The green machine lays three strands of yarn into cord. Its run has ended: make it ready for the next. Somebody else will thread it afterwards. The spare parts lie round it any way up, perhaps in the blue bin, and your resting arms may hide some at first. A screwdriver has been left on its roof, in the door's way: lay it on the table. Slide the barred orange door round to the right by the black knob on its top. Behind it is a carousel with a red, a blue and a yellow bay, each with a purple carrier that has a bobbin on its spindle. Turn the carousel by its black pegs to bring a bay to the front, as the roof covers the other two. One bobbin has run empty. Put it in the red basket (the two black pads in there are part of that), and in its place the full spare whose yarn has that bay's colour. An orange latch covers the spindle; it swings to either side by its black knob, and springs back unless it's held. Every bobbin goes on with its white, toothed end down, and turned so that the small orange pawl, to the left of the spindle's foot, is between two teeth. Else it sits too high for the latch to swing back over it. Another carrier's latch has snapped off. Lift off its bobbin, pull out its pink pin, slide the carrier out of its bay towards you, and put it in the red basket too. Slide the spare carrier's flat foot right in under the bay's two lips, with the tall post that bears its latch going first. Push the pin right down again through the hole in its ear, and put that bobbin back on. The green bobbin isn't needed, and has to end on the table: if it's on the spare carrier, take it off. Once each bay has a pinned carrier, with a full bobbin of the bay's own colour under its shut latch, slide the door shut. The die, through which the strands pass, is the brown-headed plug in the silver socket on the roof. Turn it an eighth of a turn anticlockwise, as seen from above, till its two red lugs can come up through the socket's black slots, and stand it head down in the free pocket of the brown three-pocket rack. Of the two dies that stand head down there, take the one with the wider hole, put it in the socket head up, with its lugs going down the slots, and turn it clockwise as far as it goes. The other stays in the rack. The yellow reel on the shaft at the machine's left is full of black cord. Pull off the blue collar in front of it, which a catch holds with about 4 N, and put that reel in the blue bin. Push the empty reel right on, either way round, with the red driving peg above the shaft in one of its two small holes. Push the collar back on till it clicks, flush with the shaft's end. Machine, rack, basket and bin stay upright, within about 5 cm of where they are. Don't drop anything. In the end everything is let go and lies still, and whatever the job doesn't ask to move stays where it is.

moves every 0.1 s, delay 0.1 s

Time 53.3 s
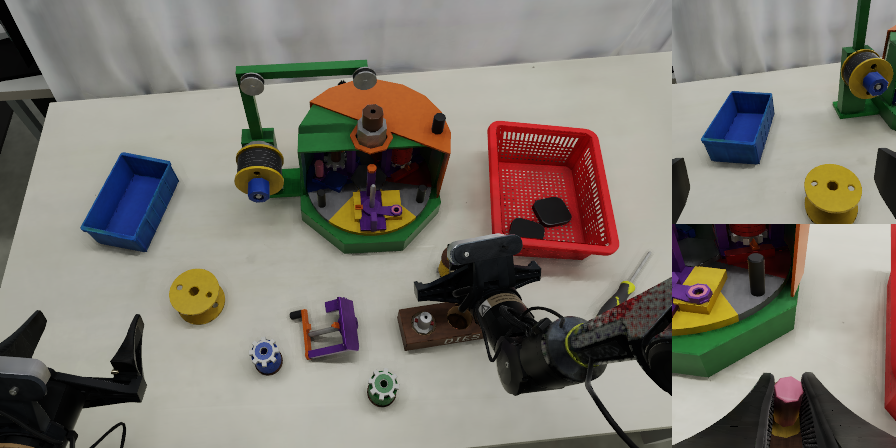C560 R537662337485550585599501517013 L427629298503527596600503496099

hold
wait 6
R501501500500500500514
R501501499500500500509
R500501500500500500505
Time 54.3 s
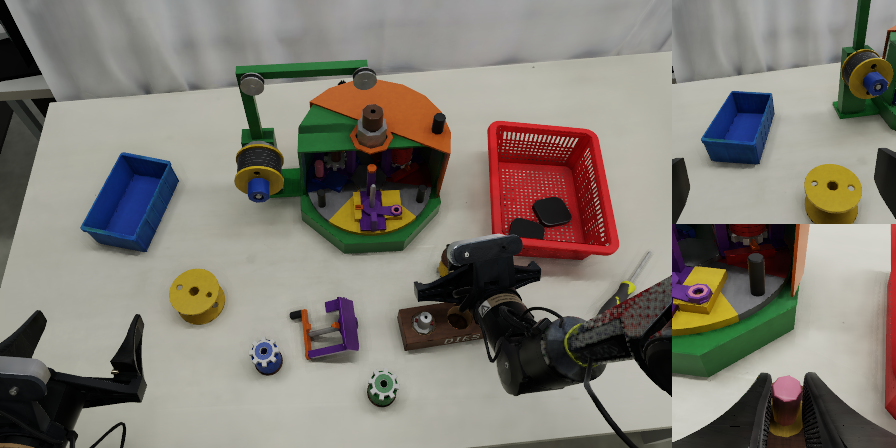C560 R537662336485551585599501517019 L427629298503527596600503496099

hold
R499498501
R499498501
R500495495
R500491488
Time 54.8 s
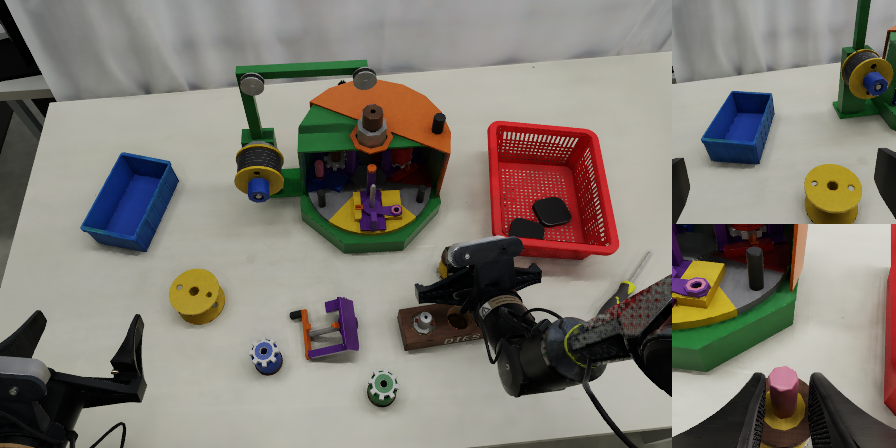C560 R537662336485551585598500517022 L427629298503527596600503496099

R490488481498498505500
R481486479496496509500
R458492482489491516500
R439499486484486521500
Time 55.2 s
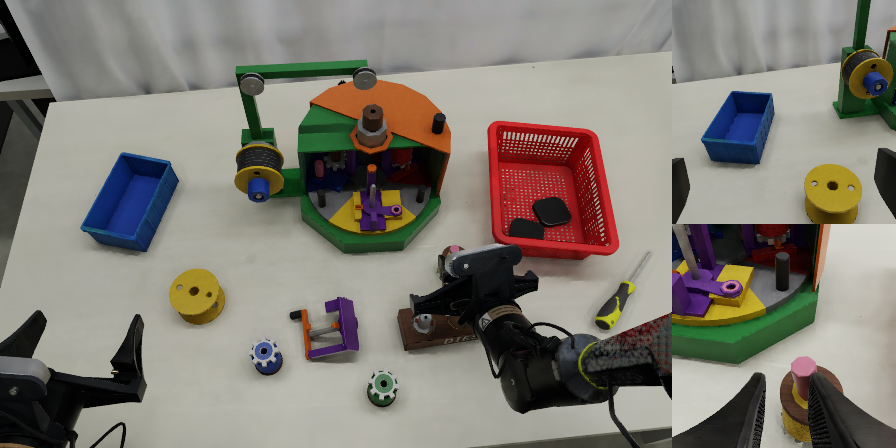C560 R532659330478552583597506522022 L427629298503527596600503496099

R424500486477483521500
R417497484474480520500
R431499488472484508500
R448501493472488498500
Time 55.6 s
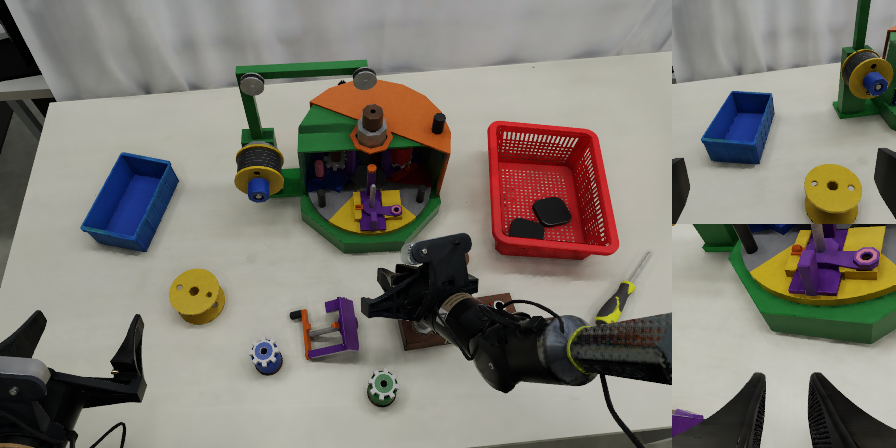C560 R509659326452562562588535533022 L427629298503527596600503496099

R477501511479498485500
R500499528484508476500
R522493544493518469500
R535488554498525467500
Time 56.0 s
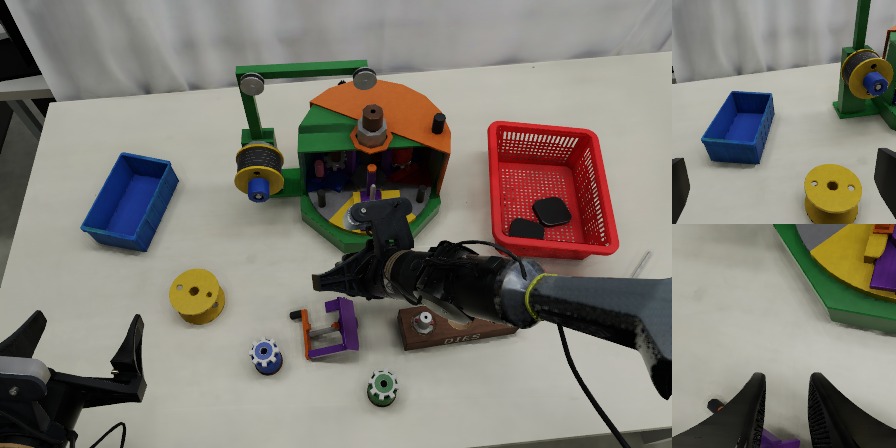C560 R498659330460581543591530528022 L427629298503527596600503496099

R534487544501522473500
R528488530501517480500
R518493515500510489500
R511496506500505494500
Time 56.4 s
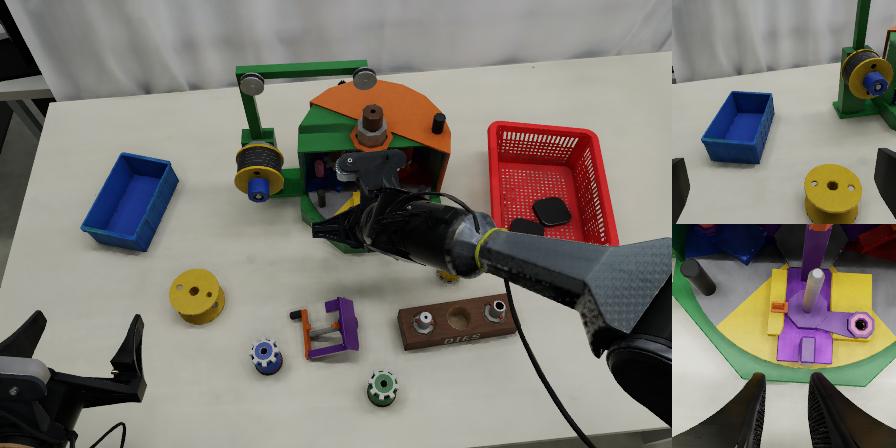C560 R506655344494587549600503506022 L427629298503527596600503496099

R506497502500503497500
R505497502
R504497502
R503497502
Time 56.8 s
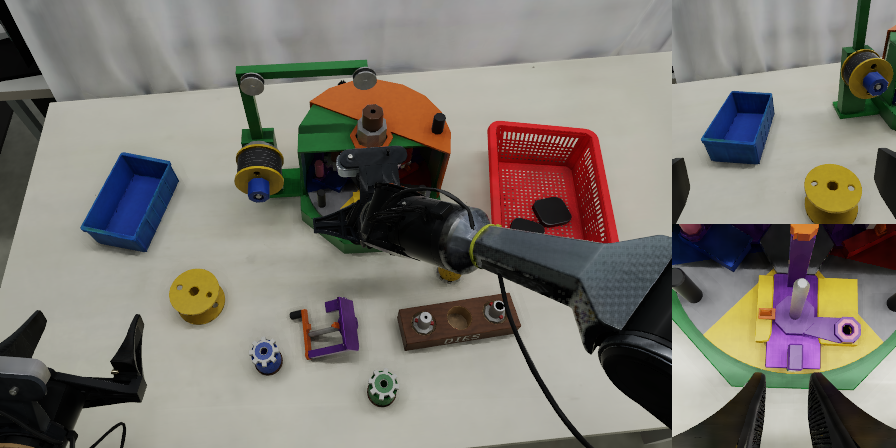C560 R507655344496587549600502506022 L427629298503527596600503496099

R503498501
R502498501
hold
hold
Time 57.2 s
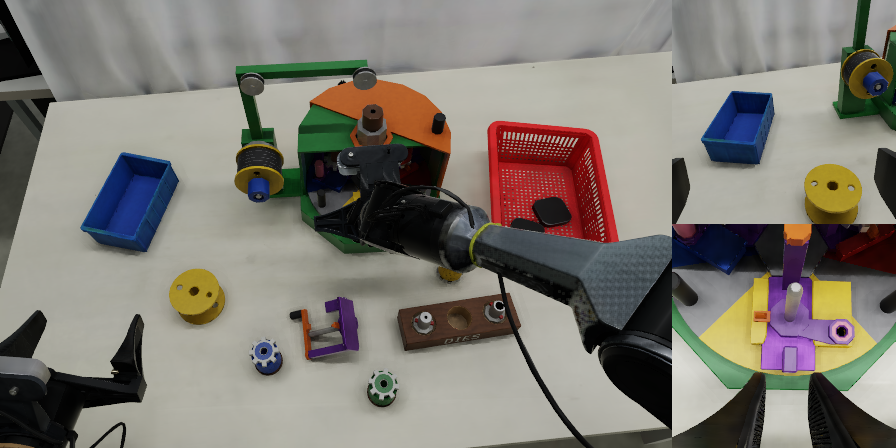C560 R507655344497587550600501505022 L427629298503527596600503496099

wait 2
R501505503
R501511506
R501517510
R500520513
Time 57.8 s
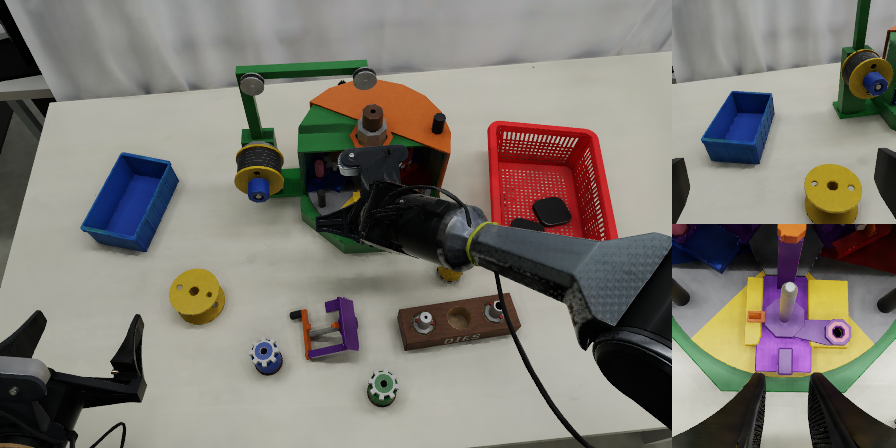C560 R508657345499587549600499504022 L427629298503527596600503496099

R498518513
R496515512
R496508508
R497503505
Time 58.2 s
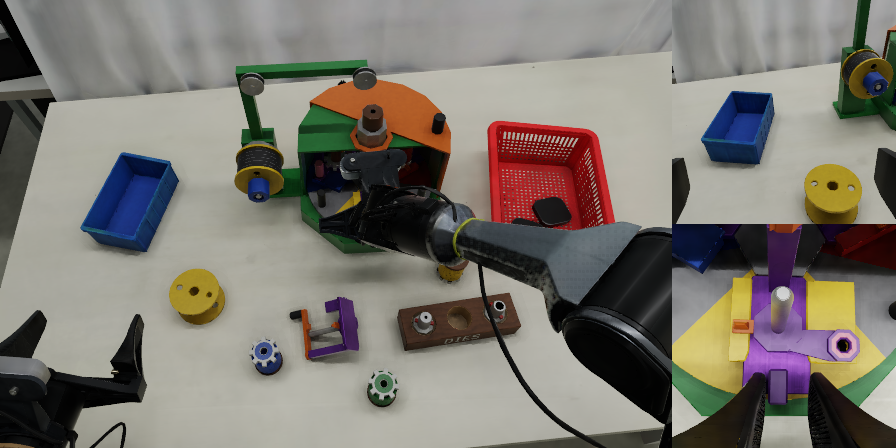C560 R509663348500587549600498504022 L427629298503527596600503496099

R497499503
R497499503
R497499502
R497499502
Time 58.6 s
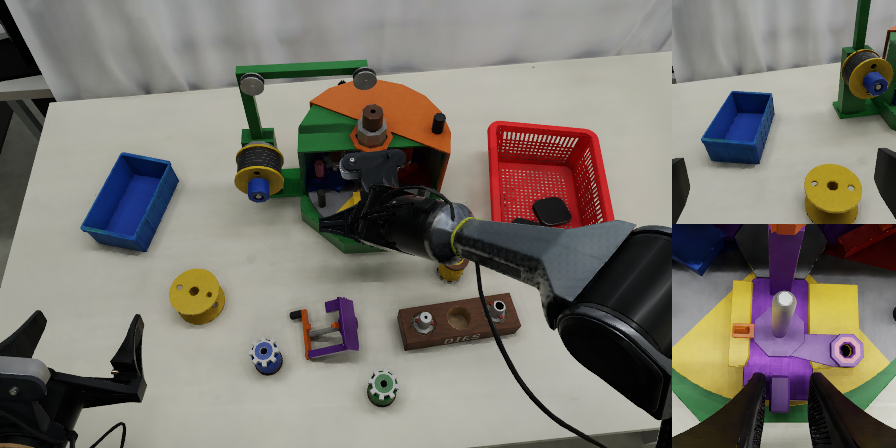C560 R508663349500587549600498504022 L427629298503527596600503496099

R498500502
hold
hold
hold
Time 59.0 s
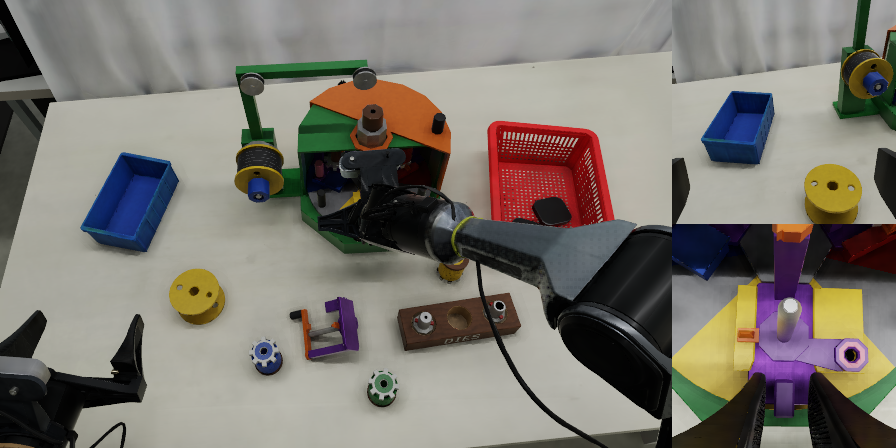C560 R508663349498587549600500504022 L427629298503527596600503496099

hold
R500500500500500500479 L500500500500500500460
R500500500500500500479 L500500500500500500460
R500500500500500500492 L500500500500500500460
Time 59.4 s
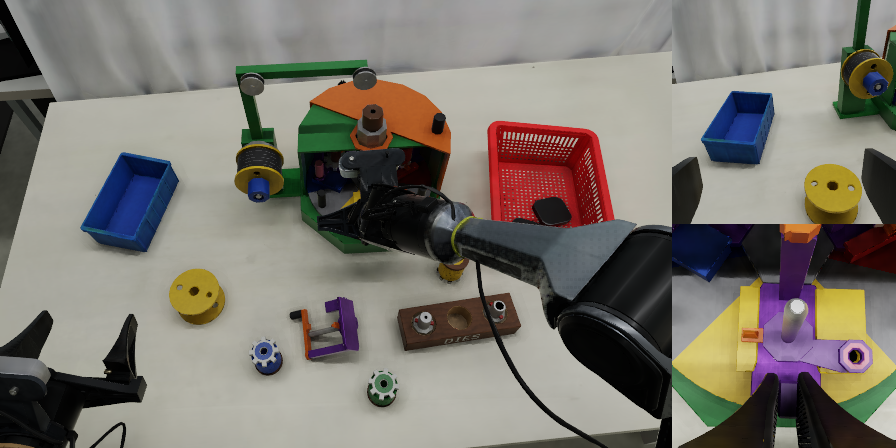C560 R508663350498587549600500504009 L427629298503527596600503496076

R501500499500500499492 L500500500500500500460
R501500499500500499492 L500500500500500500469
L500500500500500500485
hold
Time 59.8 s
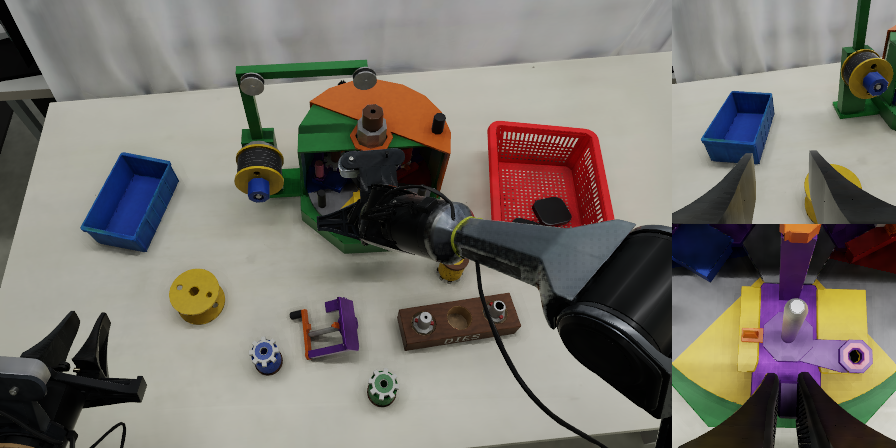C560 R508663350498587549600500504009 L427629298503527596600503496024

hold
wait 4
R500500494
R500500487
R501501478 L505500501496503502500
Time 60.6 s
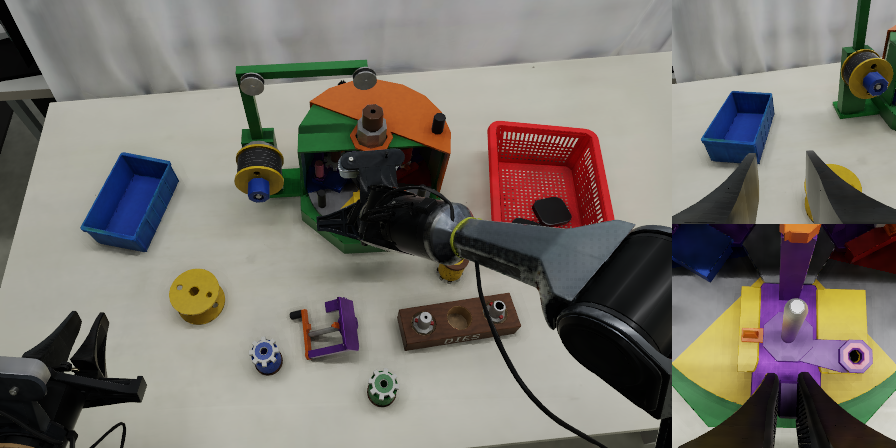C560 R508663349498587550600500504009 L427629298503527596600503496022

R502501470 L510500503493507503500
R502501467 L523499507485516508500
R502501466 L535498511479523512500
R501500468 L545502515476529517500
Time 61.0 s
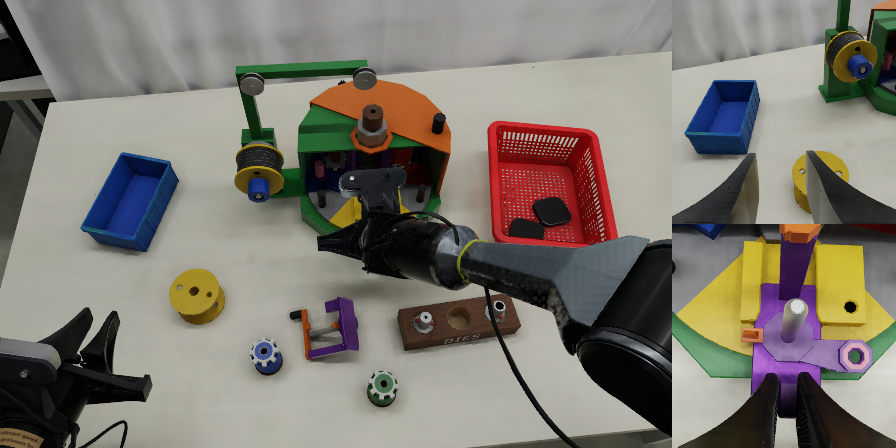C560 R508663340498587550600499504009 L433629300514542590598506482022

R501499470 L550507517476532520500
R501493475 L556517516477533523500
R501487480 L560523515478534524500
R502482484 L564533509480535525500
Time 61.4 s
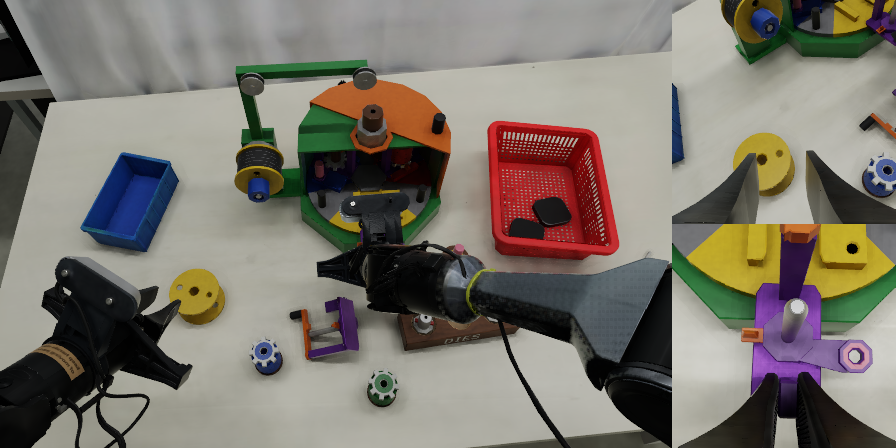C560 R508663332498587550600500505009 L449633305530567568584516448022

R502481486 L567539505480535525500
R508483493498501500492 L566547496483535525500
R514485500497502499492 L563552490485534525500
R531481511495503497492 L555553484488531523500
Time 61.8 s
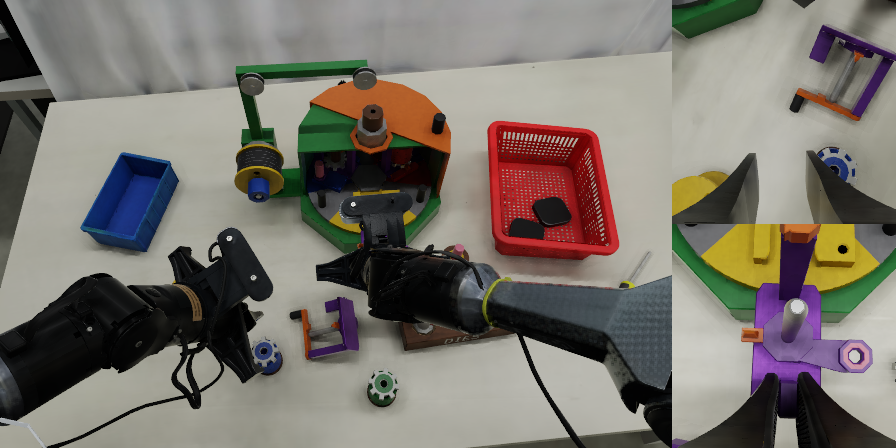C560 R509657329498587550600499505009 L471647307529589536551517416022

R545475521493504497492 L548552481490529522500
R560476527491503497492 L533540483493522516500
R568480527490503498492 L521528487495516511500
R573485524490502500492 L510514492498509506500
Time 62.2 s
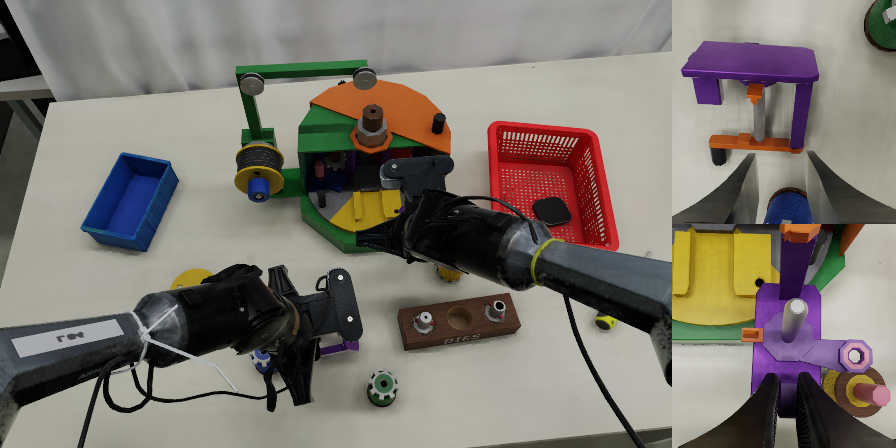C560 R525652337505590543600494501009 L485664302516597517521514403022

R574487521491501502492 L504505496499504504500
R574487517494500504492 L501501498
R574485515496499505492
R565490511499498505492
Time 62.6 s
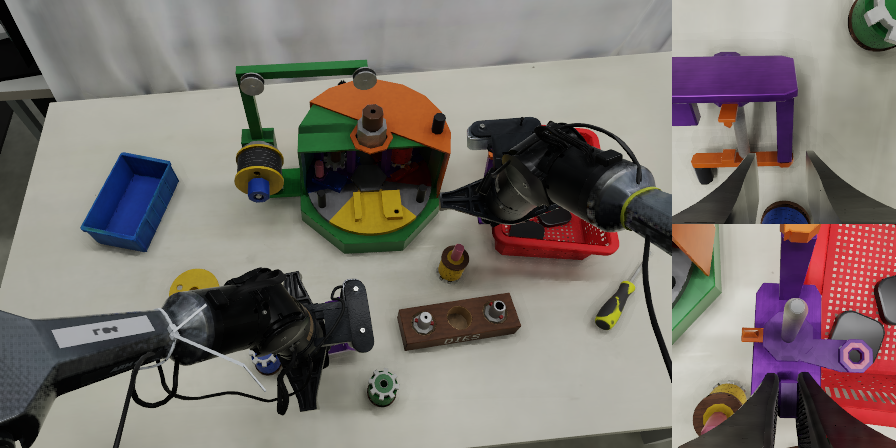C560 R555649346506595532600494498009 L487666301514598515516513402022

R556495508501498505492
R539501506503498505492
R526505505504498504492
R517518505504499503492
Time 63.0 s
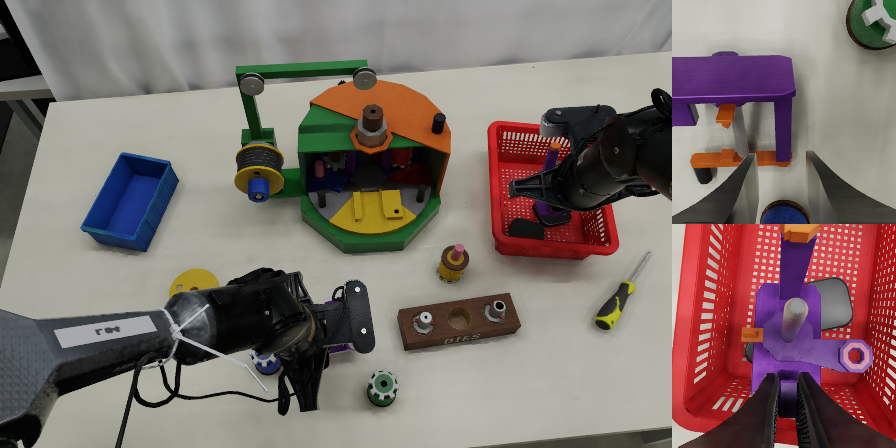C560 R571649347503595530600497499009 L487666300513598515515513402022

R515531504504500503492
R509542504503500502492
R504546504503500502492
R500536505503501502492
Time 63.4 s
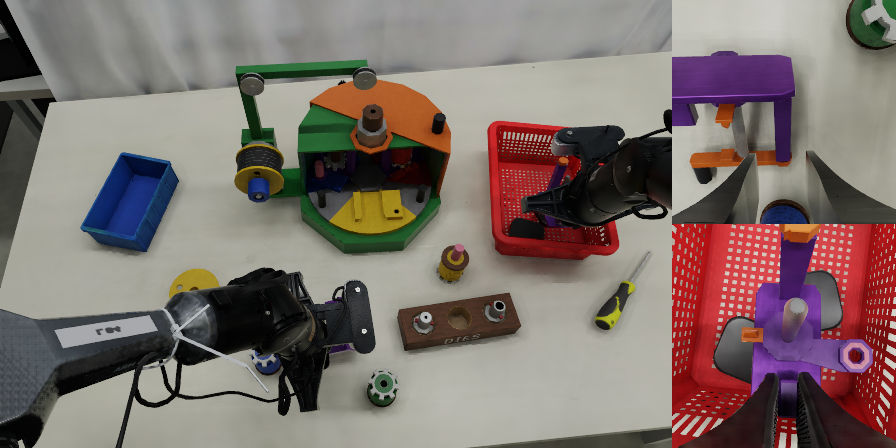C560 R576660347502595531600498500009 L487666300513598515515513402022

R499526505503501502492
R499513505503501502492
R499505504503501501492
R499502503
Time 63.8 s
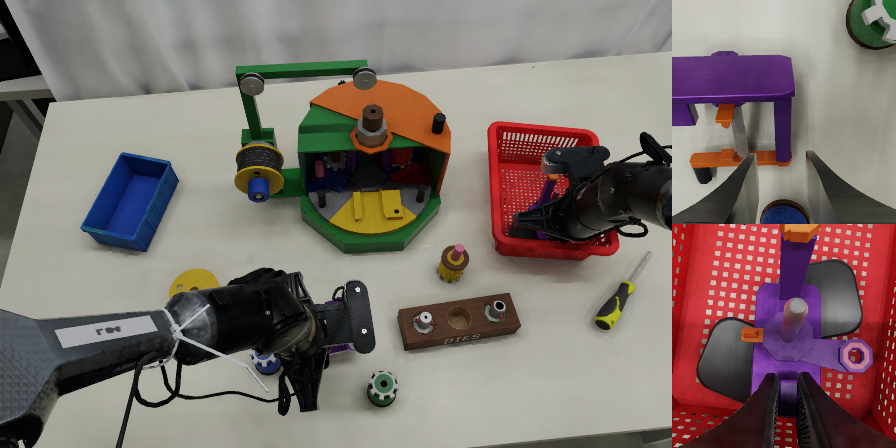C560 R576668348501595532600499501009 L487666300513598515515513402022

R500501502
R499501502
hold
hold
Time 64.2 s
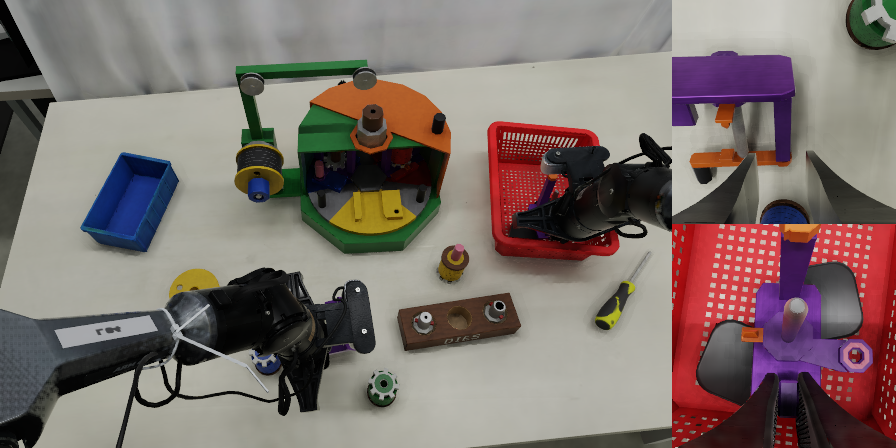C560 R576668348501594533600499501009 L487666300513598515515513402022

hold
hold
hold
hold
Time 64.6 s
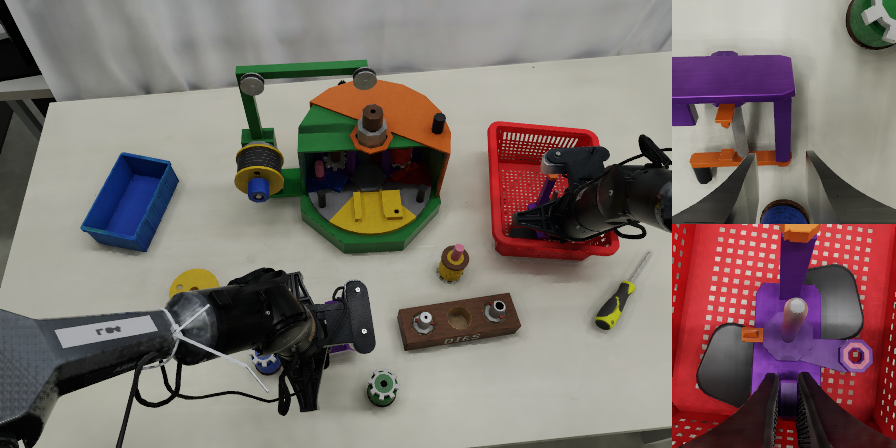C560 R576668349501594534600499500009 L487666300513598515515513402022

L502506501500501499500
L503511501
L505518503501501499500
L506523504
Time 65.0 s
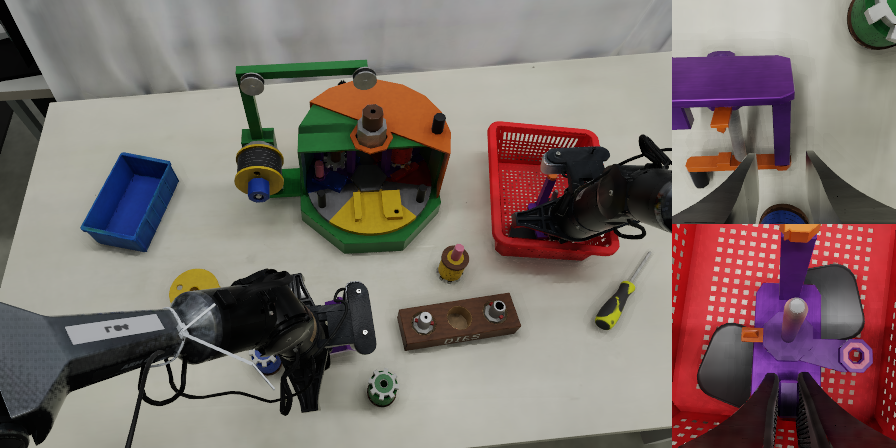C560 R576668349500594534600500500009 L487668301513598514515513402022

L505522503
L503519503
L501511501
L500506500
